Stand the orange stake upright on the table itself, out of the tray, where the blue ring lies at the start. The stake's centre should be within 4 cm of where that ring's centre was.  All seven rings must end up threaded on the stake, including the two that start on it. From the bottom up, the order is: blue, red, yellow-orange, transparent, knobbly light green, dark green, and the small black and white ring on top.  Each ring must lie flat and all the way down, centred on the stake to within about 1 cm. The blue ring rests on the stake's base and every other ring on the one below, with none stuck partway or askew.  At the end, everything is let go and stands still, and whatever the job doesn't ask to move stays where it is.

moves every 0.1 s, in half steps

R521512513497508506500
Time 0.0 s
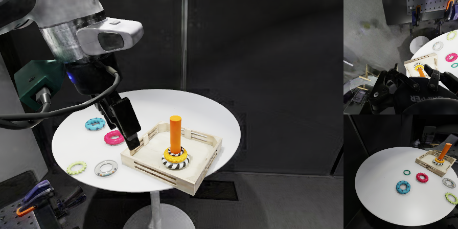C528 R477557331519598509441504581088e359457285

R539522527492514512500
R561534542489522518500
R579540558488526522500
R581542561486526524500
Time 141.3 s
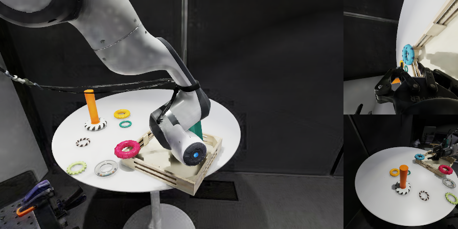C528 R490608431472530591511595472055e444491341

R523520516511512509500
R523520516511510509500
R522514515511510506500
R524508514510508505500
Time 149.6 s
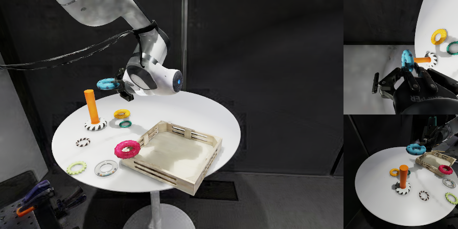C528 R436571454422524558519597485028e428477346

R416496524499460501490
R417508528500460500490
R435516527501466501490
R442520529500476503490
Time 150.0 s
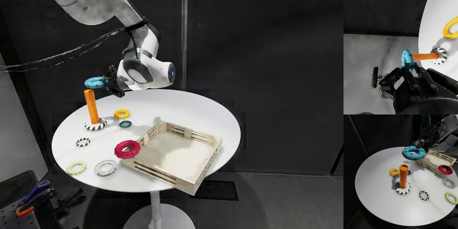C528 R424571456414525545522597488028e427479349

R452518528500486503490
R460514524500492503490
R468510522501494501490
R472508523
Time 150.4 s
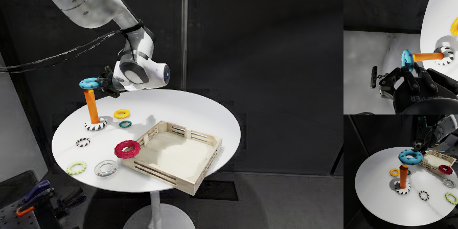C528 R418572458412524541522597489028e426481352

R476508525
R476510525
R476510525
R476510525
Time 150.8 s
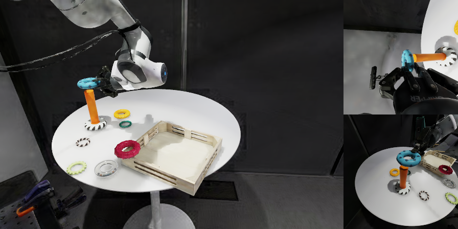C528 R415572459412525540522597490028e425481352

R476510525
R479508522
R485508519
R489506518
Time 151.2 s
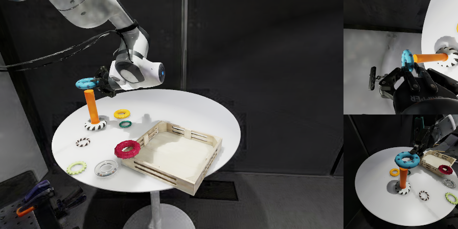C528 R413573460412525540523597490028e425481353

R494506517
R494506517
R494506517
R494506514
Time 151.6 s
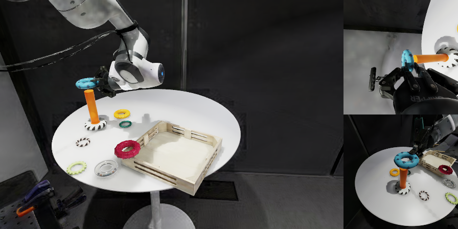C528 R413573461412525541522597489028e425481353

R495504513
R500502508
R503498506
R504498504
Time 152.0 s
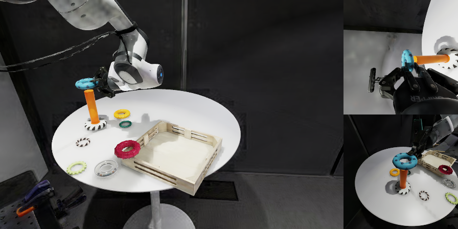C528 R412574462412524541522597489028e425482354

R504498502
hold
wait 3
R497504497
R496510496
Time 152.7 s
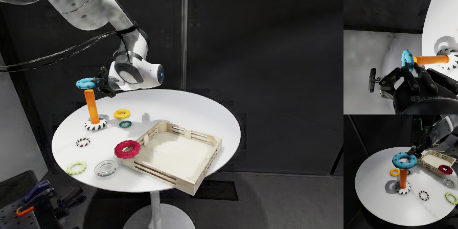C528 R412574463412524541522597490028e425482354

R496512496
R496514496
R497522497
R499530499
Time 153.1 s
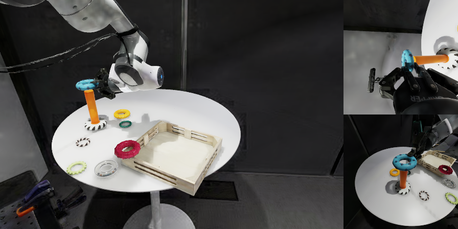C528 R412576462412524541521597489028e426483355

R499538499
R500544500
R499546501
R499546501
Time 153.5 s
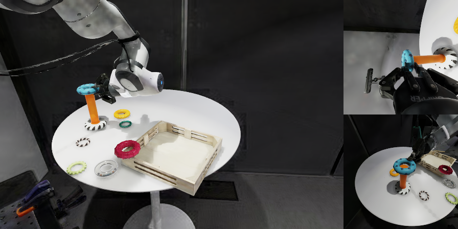C528 R412581462412523541520597489028e427486356

R499546501
R499546501
R500552503
R500558503
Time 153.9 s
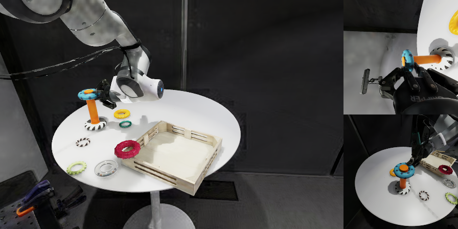C528 R412588462412523541520597489028e429490358

R501574501
R500590500
R500572500
R500578500
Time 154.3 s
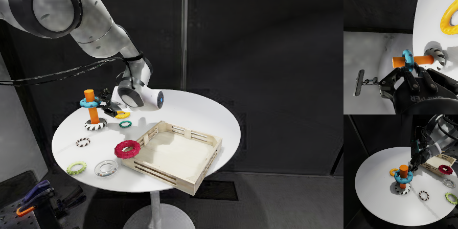C528 R412598462412523542520597489028e431496361

R501584499
R503564500502496496490
R501568499500496494490
R501570499500494494490
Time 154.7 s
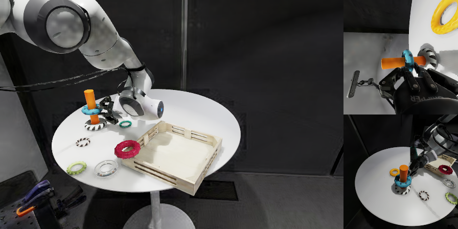C528 R412607463412522543519598488028e433503363

R502560496502494493490
R502548496502494493490
R500534494502494493490
R502522493500494494490
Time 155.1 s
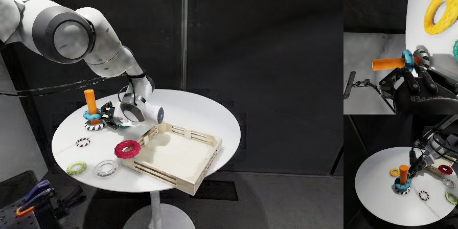C528 R412614463412522543519598489028e434508365

R502514493500494494490
R502512493500494494490
R500510492500494494490
R499510490500494494490
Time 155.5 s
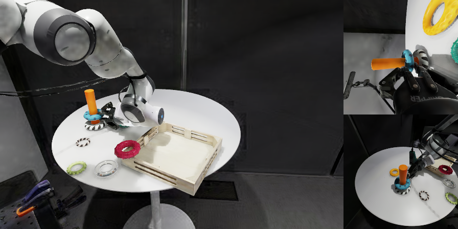C528 R412614463412522543519598489028e434509365

R499510490500494494514
R499510490500494494512
R499508493500494494512
R497506494502496496500
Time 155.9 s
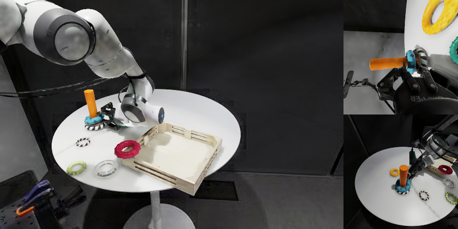C528 R412615462412524541521597489040e434509365

R502502496
R506500495
R510496493
R516494491
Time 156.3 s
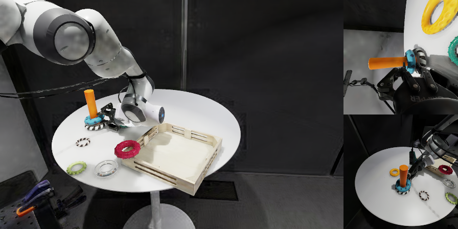C528 R413616462412525541523597490040e434509365

R520490489
R522488488
R525484485
R523480484
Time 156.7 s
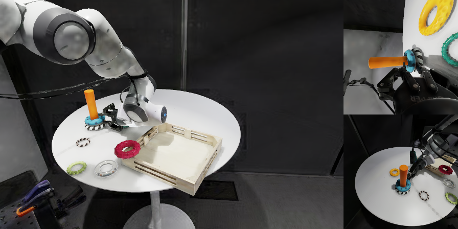C528 R415616461412526541524596489040e434509365

R523480484
R520478484
R520478484
R520478484
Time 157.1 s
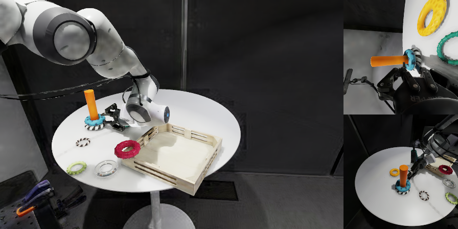C528 R418616460412526541524597490040e435509364

R519478485
R513480488
R507480490
R503482492
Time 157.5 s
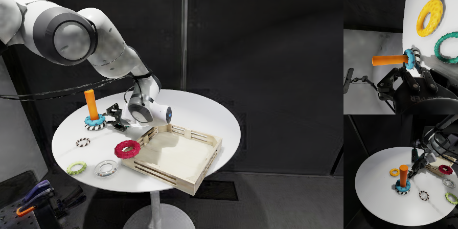C528 R420615459412526541524597490040e436509364

R502482493
R502484493
R503488494
R502490496
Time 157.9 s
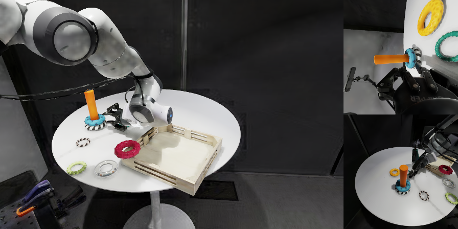C528 R421614458412524541522597491040e436509363

R499492499
R494494500
R494496500
R494500500
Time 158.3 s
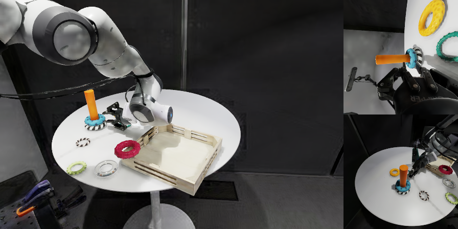C528 R420613458412524541522597490040e436508363

hold
hold
hold
hold
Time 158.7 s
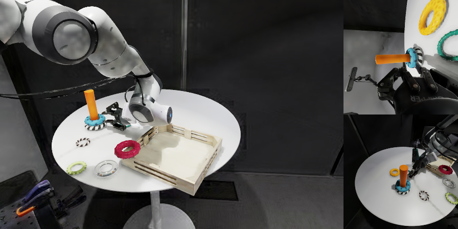C528 R420613458412524540521597490040e436508363

hold
hold
hold
hold
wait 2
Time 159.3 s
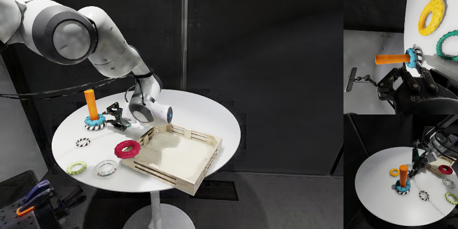C528 R420613458412524541522597490040e436507362

hold
R506476497
R512452495
R525430480500498500500
R538414465499496501500
R550424442499492501500
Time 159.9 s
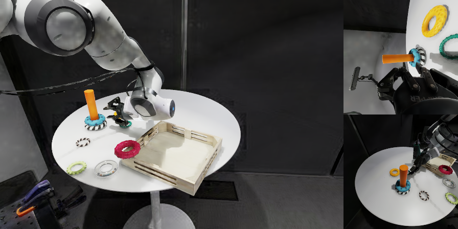C528 R424605457412525540523597490040e436503360

R558442427500490503500
R560462417500488503500
R560474414500488506500
R560480417500486506500
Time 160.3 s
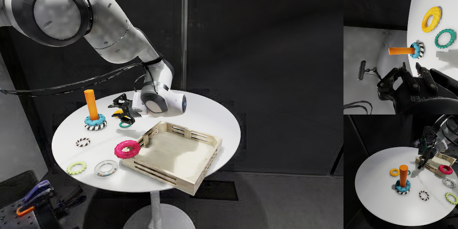C528 R433599446410526536523597490040e439499355

R559480420501486504500
R562476426503484503500
R565474429504484502500
R565474429504484502500
